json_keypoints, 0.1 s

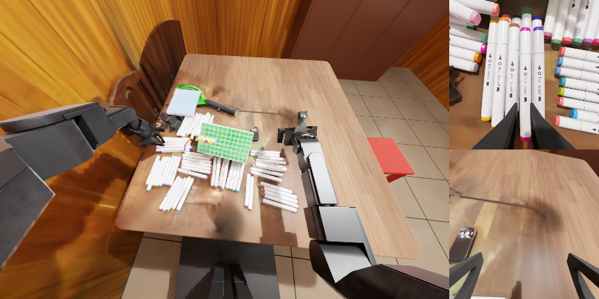R 612 -277 144, 85 -11 -51, -4 -99 15, 99. L 596 331 48, 2 -45 -89, -100 -5 0, 15. Base. Camera 220 23 646, 50 0 -87, 0 -100 0
{"right": {"points": [509.9, -263.9, 204.7, 614.6, -218.1, 134.8, 610.1, -335.9, 152.5]}, "left": {"points": [593.8, 384.4, 155.0, 578.8, 329.8, 47.7, 613.6, 331.4, 47.7]}, "base": [0.0, 0.0, 0.000]}

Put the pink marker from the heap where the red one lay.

{"right": {"points": [509.9, -263.9, 204.7, 614.7, -218.2, 134.9, 610.2, -335.8, 152.6]}, "left": {"points": [591.7, 383.0, 152.1, 576.4, 328.9, 44.7, 610.8, 330.7, 44.4]}}
